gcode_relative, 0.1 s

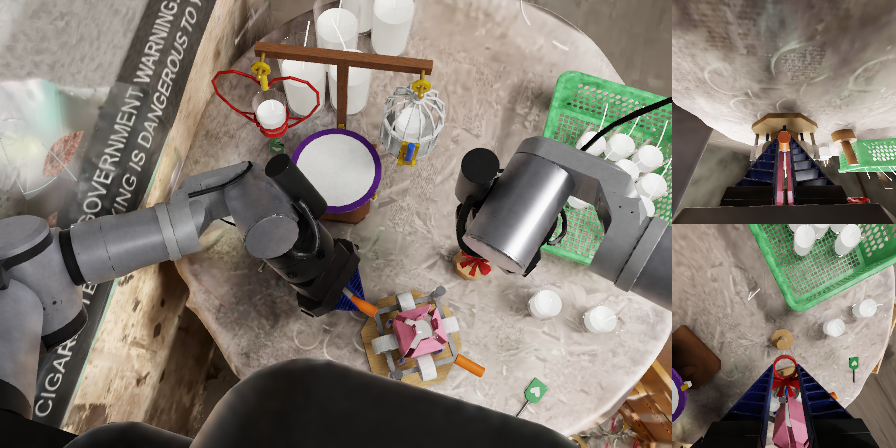R 407 -150 155, 21 -13 -97, -50 -86 1, 34. L 293 17 66, -12 -48 -87, 97 -24 0, 16. Camera 138 7 914, 30 9 -95, 27 -96 0

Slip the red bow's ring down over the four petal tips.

T1 G91 G1 X-4.2 Y1.0 Z11.5 A-0.2 B0.2 C-1.6 S24.2
T2 G91 G1 X-0.1 Y-0.2 Z8.2 A0.0 B0.0 C0.0 S3.1
